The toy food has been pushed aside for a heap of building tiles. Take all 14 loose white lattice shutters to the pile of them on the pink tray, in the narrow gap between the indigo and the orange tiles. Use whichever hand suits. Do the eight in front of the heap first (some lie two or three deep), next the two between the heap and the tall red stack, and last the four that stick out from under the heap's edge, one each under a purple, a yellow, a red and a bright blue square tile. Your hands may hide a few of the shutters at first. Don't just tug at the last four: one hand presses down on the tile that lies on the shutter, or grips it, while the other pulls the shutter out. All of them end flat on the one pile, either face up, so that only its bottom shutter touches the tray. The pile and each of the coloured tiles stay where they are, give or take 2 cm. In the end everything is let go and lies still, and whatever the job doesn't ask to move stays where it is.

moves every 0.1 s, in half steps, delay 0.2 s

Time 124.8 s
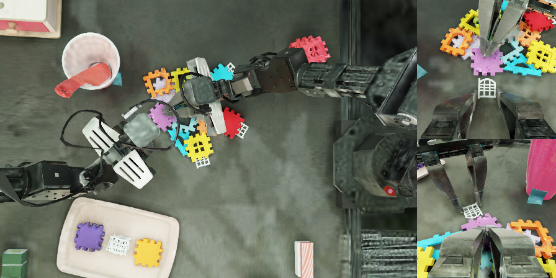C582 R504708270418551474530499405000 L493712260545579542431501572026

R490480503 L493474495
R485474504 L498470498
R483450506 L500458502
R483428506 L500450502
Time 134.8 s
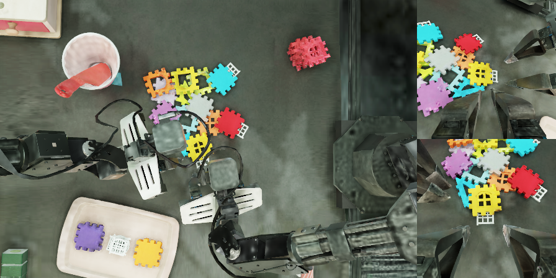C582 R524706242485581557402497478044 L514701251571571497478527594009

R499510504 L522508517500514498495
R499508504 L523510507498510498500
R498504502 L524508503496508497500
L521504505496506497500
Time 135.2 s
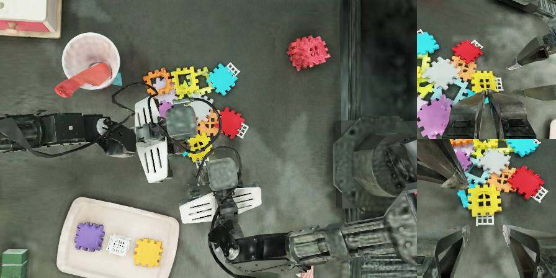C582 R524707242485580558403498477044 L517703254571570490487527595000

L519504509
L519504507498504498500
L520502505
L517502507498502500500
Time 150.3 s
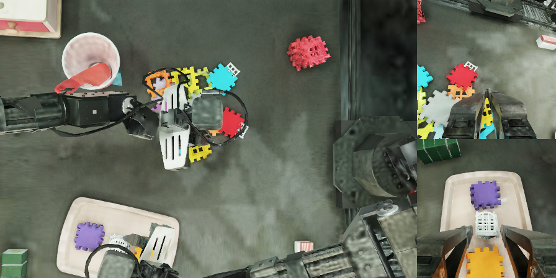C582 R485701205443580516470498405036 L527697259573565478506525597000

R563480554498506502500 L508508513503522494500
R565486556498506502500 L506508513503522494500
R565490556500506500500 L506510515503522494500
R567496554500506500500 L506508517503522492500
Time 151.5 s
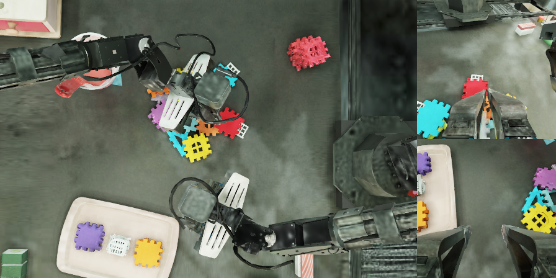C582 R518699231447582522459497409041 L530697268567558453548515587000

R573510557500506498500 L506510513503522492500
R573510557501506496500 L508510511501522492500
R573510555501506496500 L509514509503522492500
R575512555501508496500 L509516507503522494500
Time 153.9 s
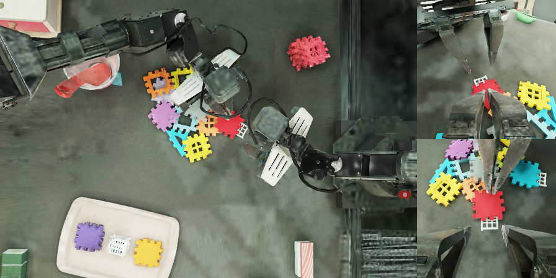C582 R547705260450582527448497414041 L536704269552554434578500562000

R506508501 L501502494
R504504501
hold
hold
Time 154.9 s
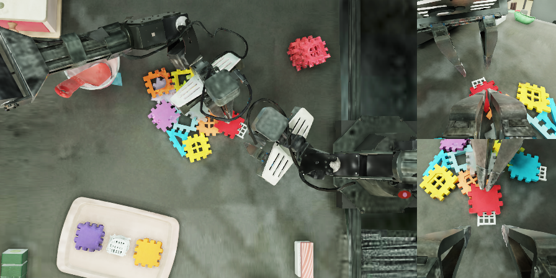C582 R548708261453584527448498415041 L536705268552553433579501561000

R483508504 L502512498
R488510500 L500512502
R490508501 L496512501
R492508501 L492514501
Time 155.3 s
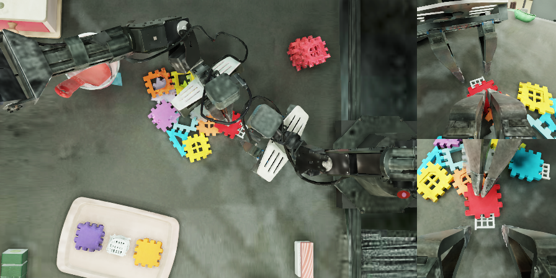C582 R547711261453584527448498415041 L537708267552553433579500561000

R492504503 L492514501
R493506503 L492510501
R496504501 L493508503
R500504500 L493508503
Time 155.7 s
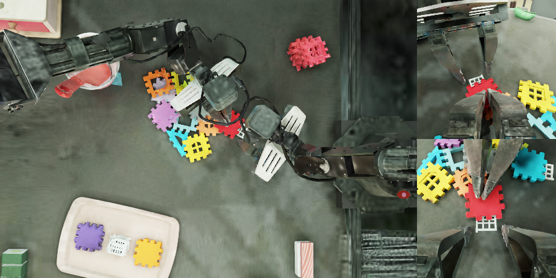C582 R546712262451583527448497415041 L537708267552552433579500561000

R500504500498500498495 L493508503
R500504500498500498495 L493508503
R500504500500500498492 L492508503
R500504502500500498492 L493508503
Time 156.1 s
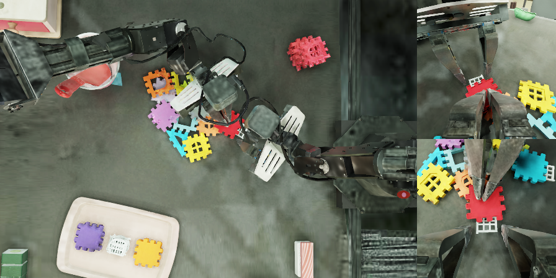C582 R545712262451583527448497414037 L537709267552552433579500561000

R502504502500500498492 L493508503
R502504500500500498492 L493506503
R502504500500500498492 L495504503
R504506503500500498492 L496504501
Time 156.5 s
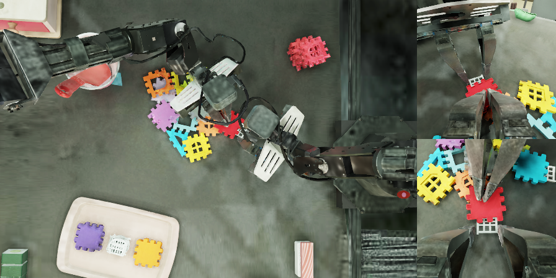C582 R545712262451583527448497414028 L536709267553552433579500562000

R504504501500498498495 L498504502
R504504501500500498495 L498504502
R504504501498500498506 L498504502
R504504501 L498506502
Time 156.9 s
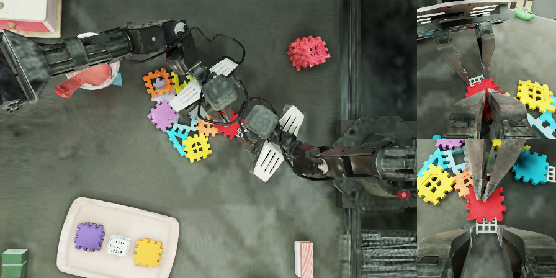C582 R545712262451583527448497414027 L536709267552552433579500561000

R504504503
R504504503
R504504503 L498506502
R504504503 L498504502
R504504503 L498504502
R504504503
R504504503 L500504502
R504504503
R504504503 L498504502
R504502503 L498506500
R504504503 L498506502
R504504501
R504502501 L498506502
R506500501 L500510502
R512498500 L500508502
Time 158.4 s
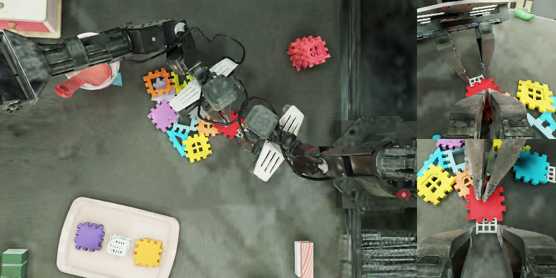C582 R545712262451583527449497414027 L536709267552552433579500561000

R513496496 L498510502
R518496490 L498510502
R520496487 L498510502
R522496485 L498512502
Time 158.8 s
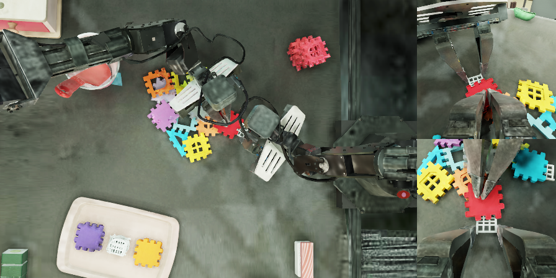C582 R547712261452584527448498415027 L536709267552552433579500561000

R521494483 L498510502
R518492484 L500510502
R514488486 L500508502
R510480489 L506492501
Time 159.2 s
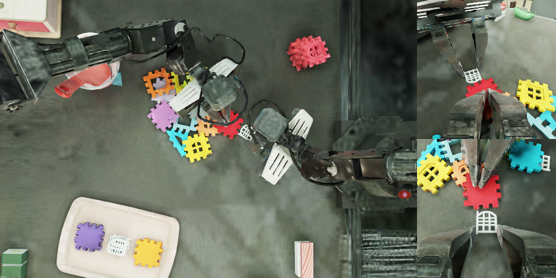C582 R551712259453584527448498415027 L536709267552552433579500561000

R503476490 L512480502
R501476492 L516472500
R499468492 L514452500
R499460492 L514428500
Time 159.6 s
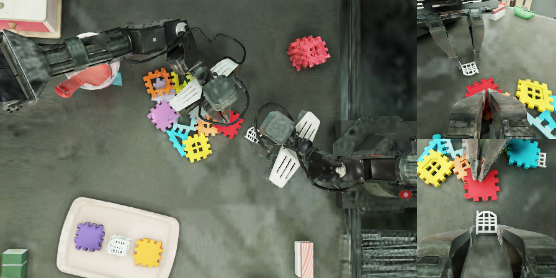C582 R553709259453584527448498415027 L536709267551554433579501561000

R495468491 L516430500497500493500
R493480493497502506500 L518434501499500490500
R489488494 L518446503499498490500
R487488494 L518448503499498490500
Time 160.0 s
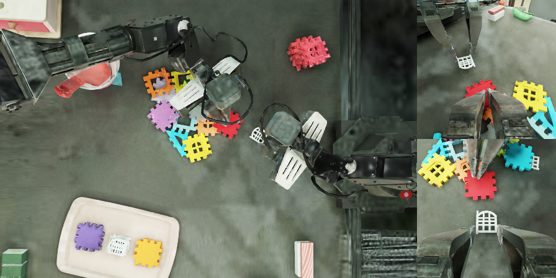C582 R555706258454585527447499415027 L535706267549555432580504560000

R489490494 L518450503499498490500
R487490494 L518452503499498492500
R489492494 L516460502499498492500
R490494497 L510474499
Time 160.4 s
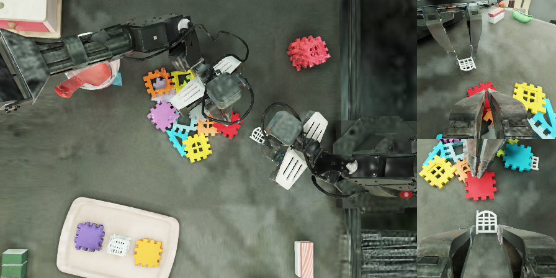C582 R554705258453584527448498415027 L536703267550554432579503561000

R494496497 L506488499
L502494500
hold
hold
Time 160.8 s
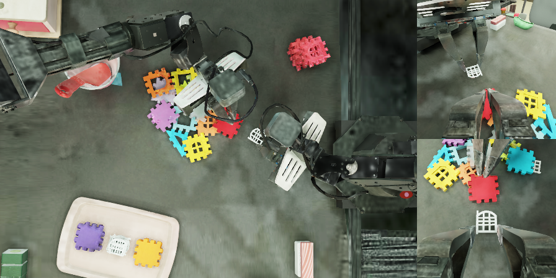C582 R553704257452584526449498414027 L537700267552553433579501561000

hold
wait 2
R478494483
R455488465500498500500
R458492468
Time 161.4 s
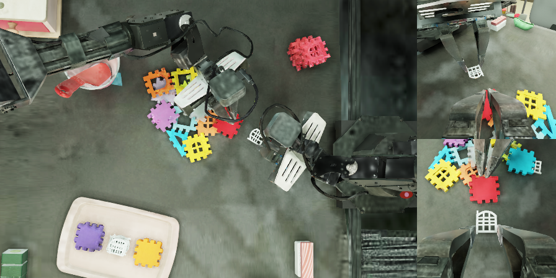C582 R550703256451583526448497414027 L538700267552553433579501561000

R456496465502494498500
R447496462
R442496453500494498500
R440496453500494498500
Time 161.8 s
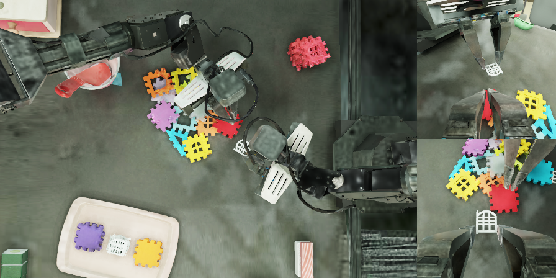C582 R543702250451583525451497413027 L538700267552553433579501561000

R438496453500494498500
R438498453500494498500
R436496452500494500500
R434496450500494500500
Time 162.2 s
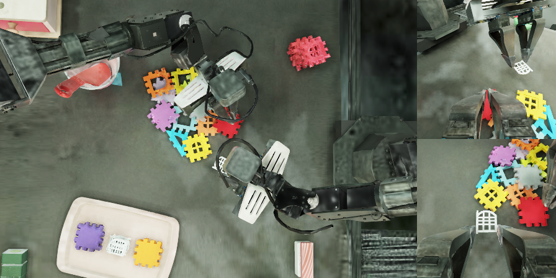C582 R532700241450584523455497411027 L538700267552553433579501562000

R438496453500494498500
R438494453500494498500
R436494452500494500500
R434492450500494502500
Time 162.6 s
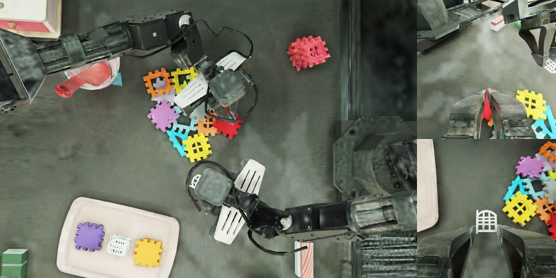C582 R519699231450584521459498409027 L538700267552553433579501561000

R434492450500494500500
R434492450500494500500
R434490452500494502500
R434490450500494502500
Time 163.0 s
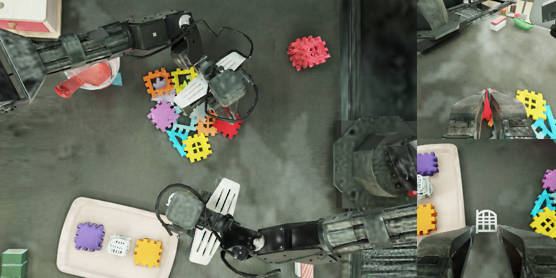C582 R508698223449584519462498407027 L538700267552553433579501561000

R432488450500494502500
R434488450500494500500
R434488450500494502500
R442490455500494502500
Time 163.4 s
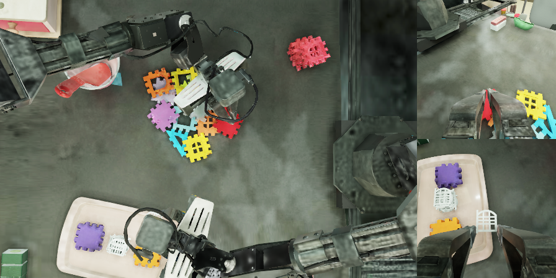C582 R498698215449584517466499406027 L538700267552553433579501561000

R447490462498494502500
R456488467
R471488480
R478494483
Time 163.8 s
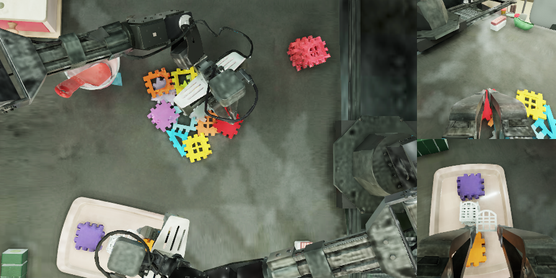C582 R489697208448584515469498405027 L538700267552553433579501561000

R478502485500496502500
R480504485
R482500487
R482496487
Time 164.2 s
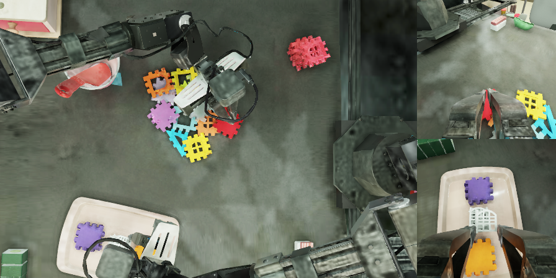C582 R486699205449585515470499405027 L538700267552553433579501561000

R485492492
R491496495
R494500497
R492500497
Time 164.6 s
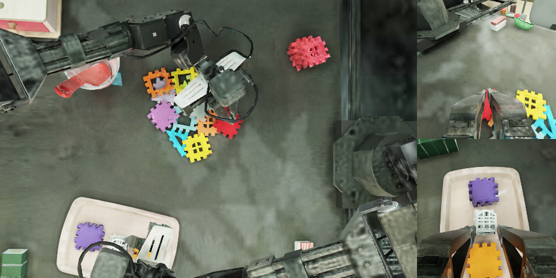C582 R485701204449585515470499405027 L538700267552553433579501561000

R494498497
R494494497
R496490499
R496490497
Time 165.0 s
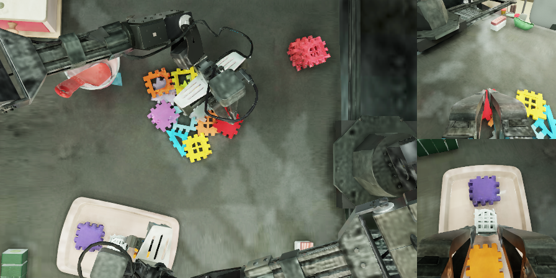C582 R484702204449585515471499404027 L538700267552553433579501561000

R496490497
R496490499
R496490501
R496490499
R498490500
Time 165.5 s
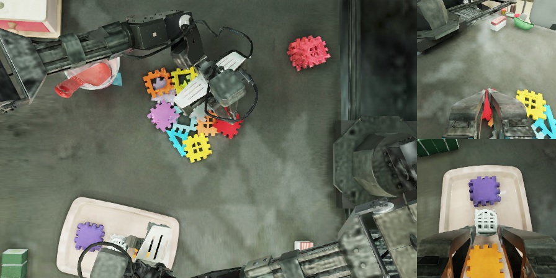C582 R484702204448584514471498404027 L538700267552553433579501561000

R498490500
R498492502
R498492500
R498492502
R498492500
R498494500
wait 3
R500500500500500500514 L494500513502498500500
R500500500500500500508 L486504526504496501500
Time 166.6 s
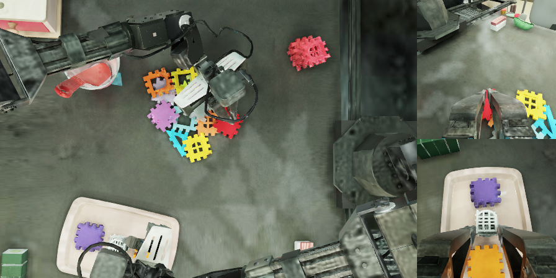C582 R484701204448584514471498404027 L538700267552553433579501561000

R513484510500494500500 L483502532508492499500
R525468522500490498500 L485502536510488499500
R545474539499484496500 L487502534508488499500
R558494557499482492500 L490502529508490501500
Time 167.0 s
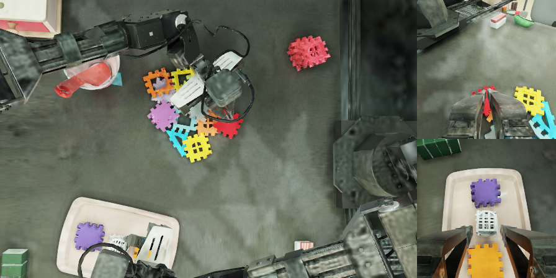C582 R487697205447584511476498403036 L535700270554555437577498564000

R562506563499482492500 L490504525506490501500
R564514564499482490500 L490504525506490501500
R568518560499482490500 L490504527506490501500
R568520558499482492500 L490504529508490499500
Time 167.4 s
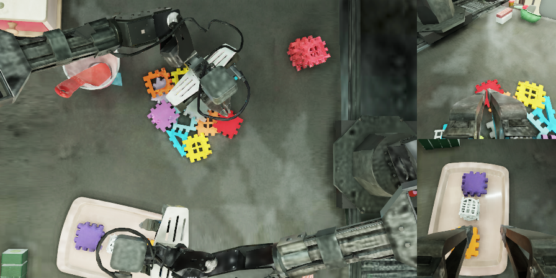C582 R495695213448585505487498401036 L534700272556558441574496567000

R568522558499482492500 L490504527508490499500
R570522559499482492500 L490504529508490501500
R569524556497484492500 L490504527506490501500
R569524556497484492500 L488504527506490501500
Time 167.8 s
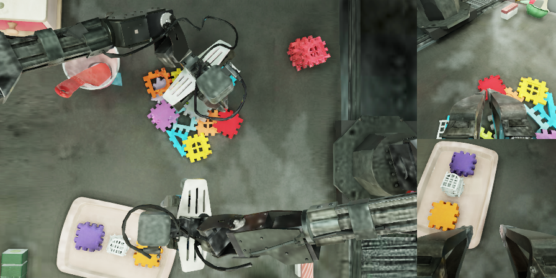C582 R506696223450587499501499400036 L533700274559560446571493570000

R570526559497484492500 L488506527506490501500
R571526557497486493500 L490504527508490499500
R568526558497488493504 L488506529508490499500
R568526558497486493500 L488506527506490501500
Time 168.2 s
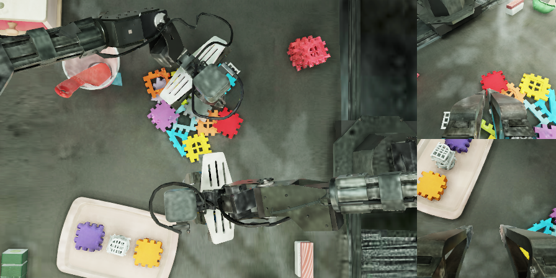C582 R517697232453588492515499401036 L532700277562562452568490573000

R568526558497486492500 L488506527506490501500
R566528562497488493500 L490504527506490501500
R566528564495488493500 L490506525506490501500
R562528563495488493500 L488506527506492501500
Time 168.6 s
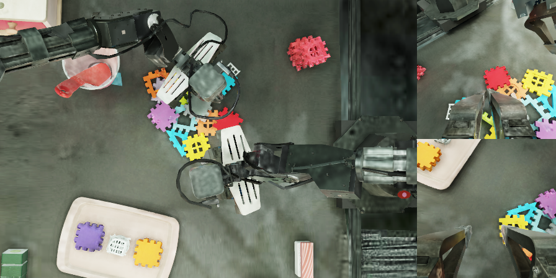C582 R528698244454588486530501405039 L531700279564564458564486576000

R557528565493488493500 L488508527508492501500
R553526566493486493500 L488510527508490501500
R551526566493486493500 L488510527508490501500
R543524567493486495506 L490508527506490501500
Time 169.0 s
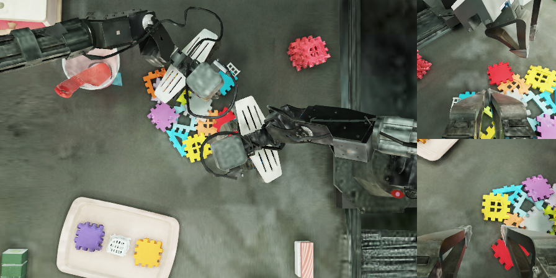C582 R535698256455587482540502409039 L530700281566565462561483577000

R539526568491484495506 L488508525506490501500
R531526567488484496500 L490508527506490501500
R526524570488484496500 L490510527506490501500
R522524572488484498500 L492512527508490501500
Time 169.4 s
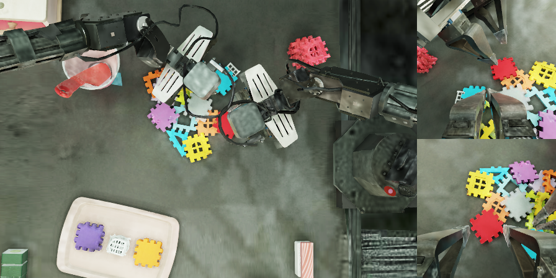C582 R541699269457587477551503414044 L529700284567567468557480579000

R520524570488482498500 L492512527506490501500
R518524569488482498500 L496512526506492501500
R515526561488484498500 L497514522506492501500
R513524550488486498500 L499514520506492503500
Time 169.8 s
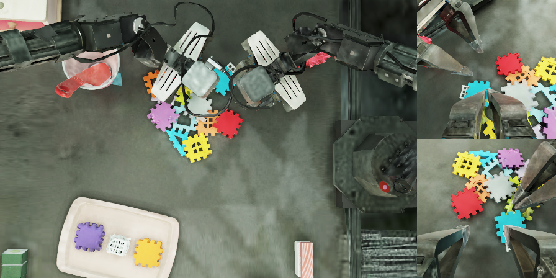C582 R544700284458586471561503421044 L528701286569567474554477581000

R512524540488488498500 L500514516504494503500
R510522526490492499500 L498512512
R506528517490494497500 L505512507502496500500
R501532510490494497500 L509516507
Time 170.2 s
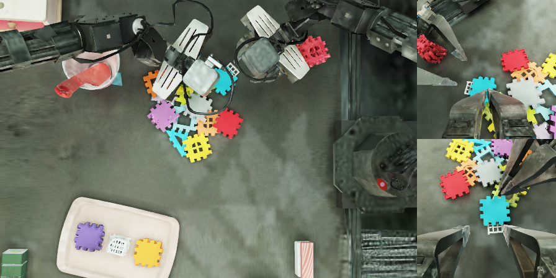C582 R545700294460585466568502426044 L528702289570568478551474582000

R499534506490494499500 L512516504502496502500
R501532506490496499500 L512518500
R501530506490498499500 L510524497499496504500
R499530504490498499500 L510528501
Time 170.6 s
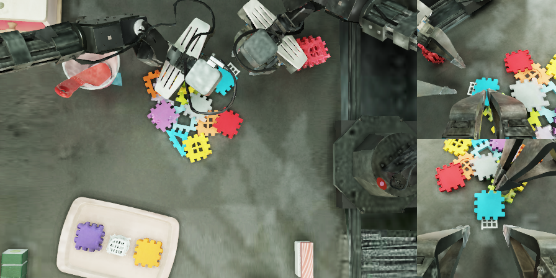C582 R544703297461585464570502429044 L530701289570568480550473582000

R499530504490498499500 L510528501
R502526500490498499500 L508528503500498502500
R502522498492500499500 L504528503
R505522493492500497500 L502526502
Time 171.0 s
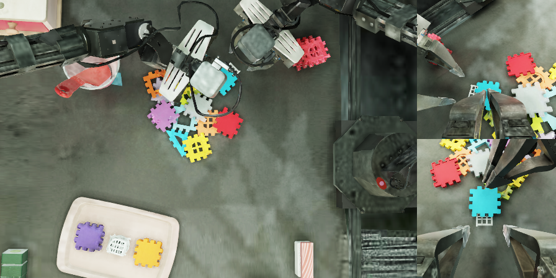C582 R543704298461584462572502430044 L532701288571568481549472583000

R505520491492500497500 L502524500
R505520493492502497500 L500526500
R505520493490502497500 L500526502
R503514494494500499500 L500516502
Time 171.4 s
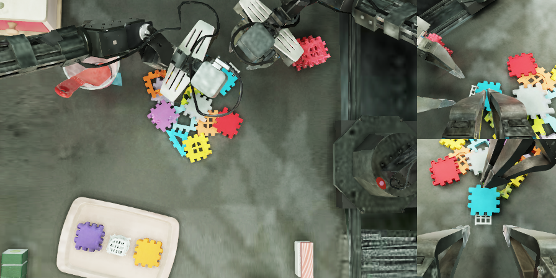C582 R544705298462584462572501431044 L532702289571568481549472583000

R503508496 L502510502
R500504498
L500504500
hold
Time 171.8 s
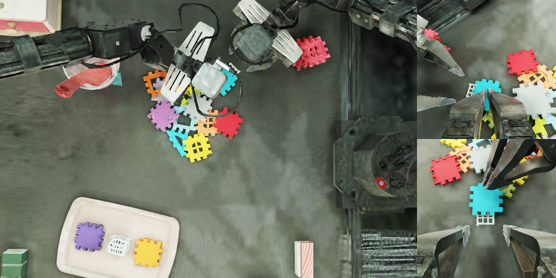C582 R544707298462583460572499431044 L532704289570569481549473583000

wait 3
R495506491500502500500 L500506498
R488512482500504500500 L503512496
R489516476 L505512495
R491514477 L507506495
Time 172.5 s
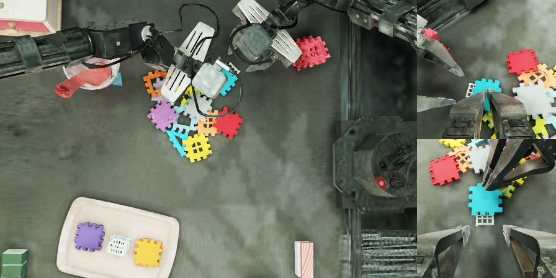C582 R543707298461583461571500429044 L532705289570569481549473583000

R495514481 L503508496
R498518486 L500510498
R500520488 L498516498
R500518488 L496514497
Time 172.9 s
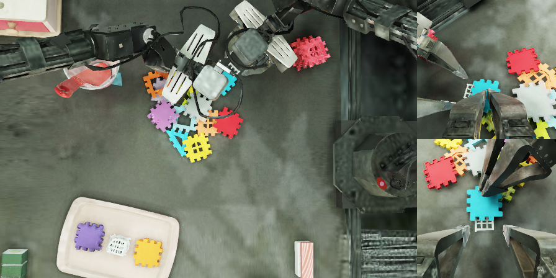C582 R542709297460583461570500428044 L533707288570569481549473583000

R502518486 L490516497
R502514486 L489516494
R502512488 L488516496
R502508488 L490512497
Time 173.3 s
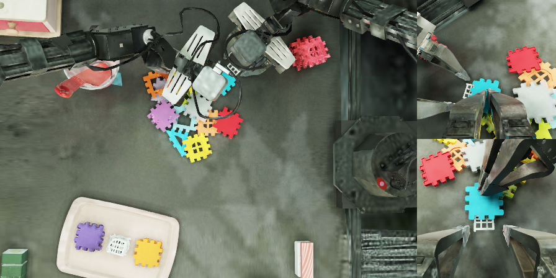C582 R542711296460583461570500428044 L533708288571568481549472583000

R502506488 L492512497
R502506488498498498495 L492510497
R502508488498498498495 L492508497
R502506488498498498492 L492508497
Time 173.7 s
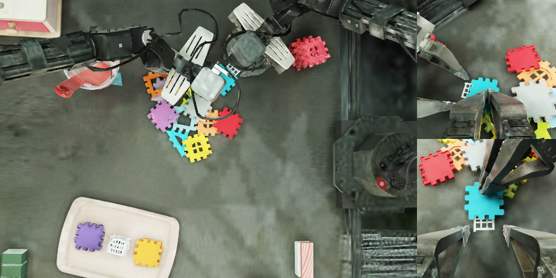C582 R542712296460583461570500428042 L532708288571568481548472583000

R501506492498500498492 L492508497
R501506492500500498492 L494508499
R499504494500498498492 L494506499
R499504496500498498492 L494506499
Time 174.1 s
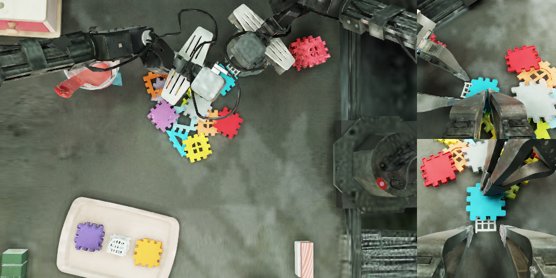C582 R542712296461583460570499428033 L532709288571568482548473583000

R501504496500500498492 L496504499
R501506496500500498492 L498504500
R501506496500500498492 L498504500
R500504498500498498495 L498504500
